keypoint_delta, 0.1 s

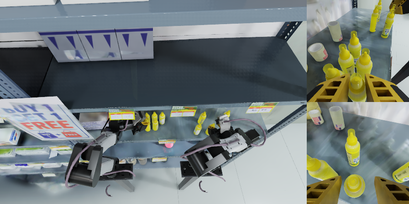R 316 880 389, -32 52 80, 93 -1 38, 45. L -46 875 417, 86 36 36, 39 -1 -92, 20. Camera 984, -1 85 52, 100 1 0

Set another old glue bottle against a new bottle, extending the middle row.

R496503500492497498501501501 L502503501493504511502503488
